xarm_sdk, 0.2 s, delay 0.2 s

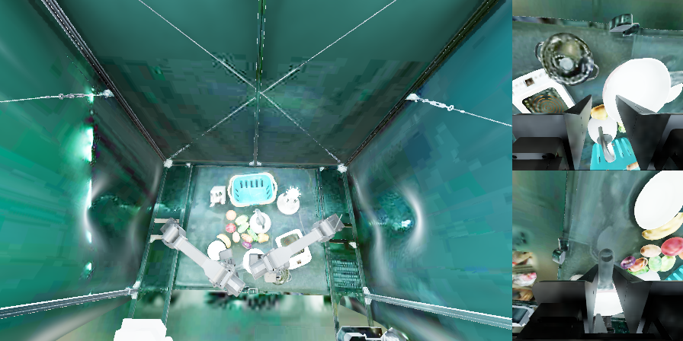R 222 -93 139, -11 23 -97, -96 -28 4, 16. L 191 63 156, -1 -10 -99, -4 -99 10, 36. Camera 234 -13 1262, -44 3 -90, 2 100 2
right.set_servo_cartesian([221.6, -93.1, 139.1, 177.9, 14.8, -74.1])
right.set_gripper_position(155)
left.set_servo_cartesian([191.1, 62.6, 156.4, 174.1, 0.3, -2.4])
left.set_gripper_position(351)

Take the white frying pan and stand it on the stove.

right.set_servo_cartesian([221.6, -93.3, 139.2, 177.9, 14.8, -74.1])
right.set_gripper_position(0)
left.set_servo_cartesian([191.1, 62.1, 148.2, 174.2, 0.4, -2.2])
left.set_gripper_position(354)
